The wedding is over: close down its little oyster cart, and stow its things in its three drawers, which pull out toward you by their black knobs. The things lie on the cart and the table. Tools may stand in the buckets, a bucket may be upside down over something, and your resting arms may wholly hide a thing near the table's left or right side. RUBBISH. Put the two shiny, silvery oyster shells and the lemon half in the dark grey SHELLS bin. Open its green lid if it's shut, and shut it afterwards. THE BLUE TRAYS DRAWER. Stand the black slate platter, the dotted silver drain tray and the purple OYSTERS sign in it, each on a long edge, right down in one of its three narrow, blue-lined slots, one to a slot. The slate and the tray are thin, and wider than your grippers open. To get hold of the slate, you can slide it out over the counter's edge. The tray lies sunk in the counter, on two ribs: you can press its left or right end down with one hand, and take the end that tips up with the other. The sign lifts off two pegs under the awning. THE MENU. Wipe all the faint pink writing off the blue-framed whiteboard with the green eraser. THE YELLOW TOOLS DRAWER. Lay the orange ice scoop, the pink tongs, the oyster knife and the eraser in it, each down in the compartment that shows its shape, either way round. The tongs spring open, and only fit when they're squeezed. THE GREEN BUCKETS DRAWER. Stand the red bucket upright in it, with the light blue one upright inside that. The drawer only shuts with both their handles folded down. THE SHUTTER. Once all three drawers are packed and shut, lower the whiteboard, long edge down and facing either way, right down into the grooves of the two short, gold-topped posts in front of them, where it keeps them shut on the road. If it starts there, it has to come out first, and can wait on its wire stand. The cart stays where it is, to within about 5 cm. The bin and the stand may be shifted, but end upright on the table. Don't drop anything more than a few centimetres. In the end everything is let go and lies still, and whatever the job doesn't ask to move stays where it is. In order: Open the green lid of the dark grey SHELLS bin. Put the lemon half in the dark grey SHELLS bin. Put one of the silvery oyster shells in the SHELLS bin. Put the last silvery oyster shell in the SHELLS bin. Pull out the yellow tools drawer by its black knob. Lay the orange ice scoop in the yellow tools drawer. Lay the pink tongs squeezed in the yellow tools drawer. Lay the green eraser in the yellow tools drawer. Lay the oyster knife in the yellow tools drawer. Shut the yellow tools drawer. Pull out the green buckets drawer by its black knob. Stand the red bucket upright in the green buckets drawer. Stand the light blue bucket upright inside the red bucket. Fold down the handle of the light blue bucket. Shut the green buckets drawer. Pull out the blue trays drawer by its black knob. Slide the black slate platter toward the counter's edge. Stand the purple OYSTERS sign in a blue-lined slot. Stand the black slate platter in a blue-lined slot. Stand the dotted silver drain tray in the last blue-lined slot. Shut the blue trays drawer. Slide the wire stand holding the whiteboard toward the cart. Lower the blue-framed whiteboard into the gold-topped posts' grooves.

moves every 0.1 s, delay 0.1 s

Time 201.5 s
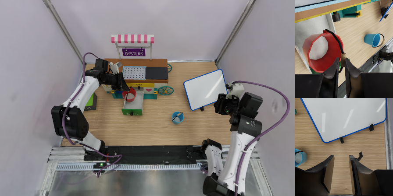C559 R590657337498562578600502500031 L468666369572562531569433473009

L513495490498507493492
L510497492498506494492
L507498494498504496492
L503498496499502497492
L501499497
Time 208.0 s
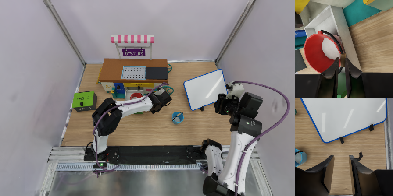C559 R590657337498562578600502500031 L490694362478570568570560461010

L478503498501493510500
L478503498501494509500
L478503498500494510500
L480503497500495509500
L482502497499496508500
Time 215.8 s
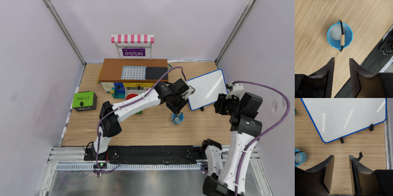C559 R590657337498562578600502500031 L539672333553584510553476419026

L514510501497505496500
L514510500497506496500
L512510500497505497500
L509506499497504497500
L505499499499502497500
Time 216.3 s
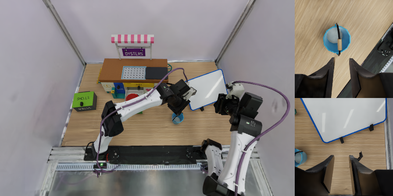C559 R590657337498562578600502500031 L543676333555583505549473417026

L502495501
L500495501
L498496501
L497497501
L497497500
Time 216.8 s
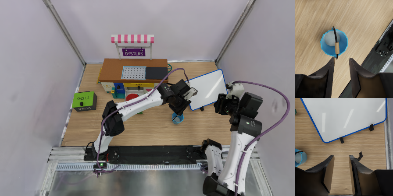C559 R590657337498562578600502500031 L544676333557582504547472417026

L497497500
L498497500
L498497499
L498497500
L498498500
L498498500
L498498499
L498498500
L498498500
L498500500
L498501499
L499502500
L499502500
hold
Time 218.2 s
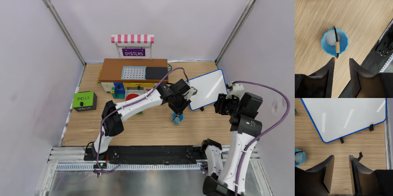C559 R590657337498562578600502500031 L543675333557582505548472417026

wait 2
L503511500499501500500
L505519501499502500500
L507525502499503500500
L508522502499503499500
L510521503499503498500
L511522502499503499500
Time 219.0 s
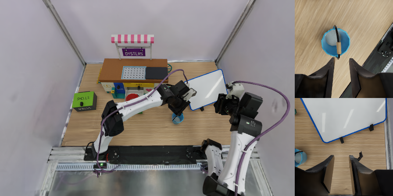C559 R590657337498562578600502500031 L543678333556582505548472417026

L510524501499503499500
L510523501499503500500
L509526500498503500500
L509526500498503501500
L510529500498503501500
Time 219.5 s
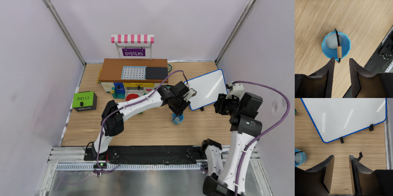C559 R590657337498562578600502500031 L545679334558581506547472417026

L509531499498503501500
L508530499498503501500
L507526498498503501500
L508522498498503501500
L508520498498503501500
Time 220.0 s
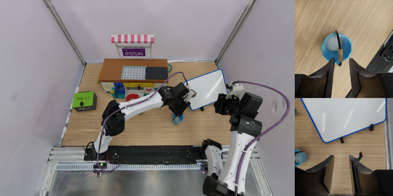C559 R590657337498562578600502500031 L545682334558581506547472417026

L507521498498503501500
L506521498498503501500
L505518498498503501500
L503512498498503501500
L502504499
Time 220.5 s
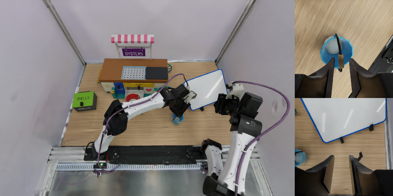C559 R590657337498562578600502500031 L547688334557582503546471416026

L501499499
L501496500
L501495500
L501495501
L500496501
L500496501
L500496501
L501496501
L501496500
L501496501501499500493
L500496501501499500493
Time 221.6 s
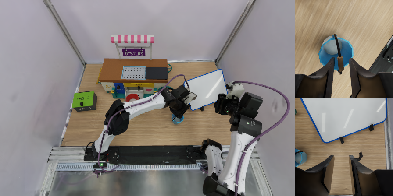C559 R590657337498562578600502500031 L547688334557582501545470416026

L500497501501499500486
L498499501500499500488
L498499501500499500489
L498500500500499500493
L499499499500500500493
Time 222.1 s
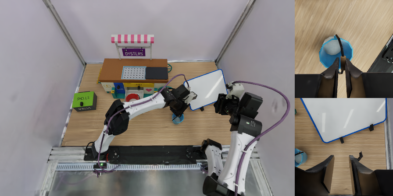C559 R590657337498562578600502500031 L547688334558582502545470416010

L499500500500500500495
L499499500500499500495
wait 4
L498488500
L498477500
L498466500
L500456500
L502465500
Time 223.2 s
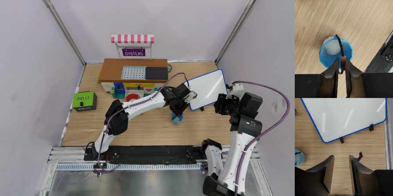C559 R590657337498562578600502500031 L546683334557582502546471416010

L500481499
L498497498
L498500498
L502498499
L503497500
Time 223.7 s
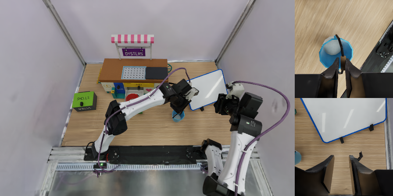C559 R590657337498562578600502500031 L546677334557582502546471416010

L504497501
L504498502
L503501501
L501504500
L501506499
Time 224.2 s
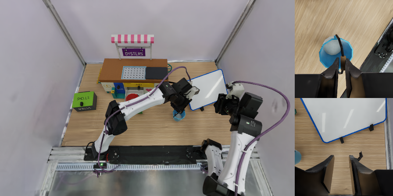C559 R590657337498562578600502500031 L547675334558581503545471416010

L501506499
L500506499
L500505500
L500502500
hold
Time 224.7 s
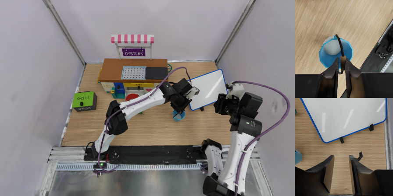C559 R590657337498562578600502500031 L547676334557582503546471416010

hold
L488497507500498500492
L475494514500495499492
L463491521500493499492
L466484519501493497492
L469468521504494494492
L471462519505496492492
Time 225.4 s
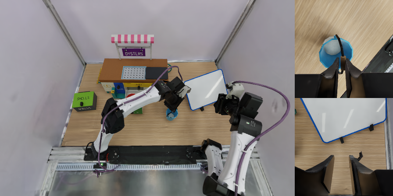C559 R590657337498562578600502500031 L537680340553585504554471421010

L466464518505496493492
L471472512504498495492
L468475515505498496492
L466475516506499497492
L461476516506499498492
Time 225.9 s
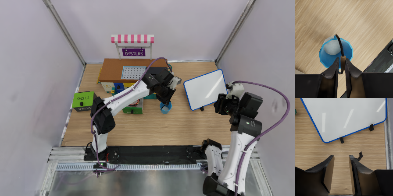C559 R590657337498562578600502500031 L526672347556582511559470425010

L467476513506500497492
L464476512506499498492
L462478509505500499492
L457479511504499500492
L464482507504500500492
